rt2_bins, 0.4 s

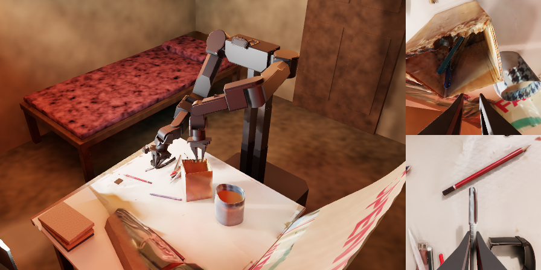R 591 -112 51, 41 -5 -91, -19 -98 -3, 7. L 554 149 210, 23 25 -94, -57 82 7, 20. Camera 1543 1059 1255, -61 -55 -56, -67 74 0

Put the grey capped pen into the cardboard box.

0 114 153 152 127 75 140 255 126 114 137 102 149 176 175
